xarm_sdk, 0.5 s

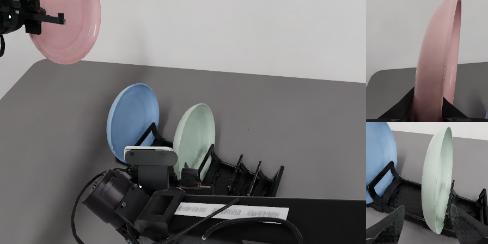R 288 37 160, 90 -3 -44, 2 -100 10, 51. L 447 316 377, 91 4 -41, 0 -100 -8, 10. Camera -45 -35 632, 69 10 -71, 15 -99 0
right.set_servo_cartesian([287.9, 36.7, 159.7, 167.5, -63.3, 12.1])
right.set_gripper_position(504)
left.set_servo_cartesian([446.7, 315.9, 377.1, -168.6, -65.4, -10.2])
left.set_gripper_position(102)

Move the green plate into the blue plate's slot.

right.set_servo_cartesian([349.9, 32.1, 129.0, 173.5, -63.9, 6.8])
right.set_gripper_position(345)
left.set_servo_cartesian([446.7, 315.8, 377.0, -168.6, -65.3, -10.3])
left.set_gripper_position(0)
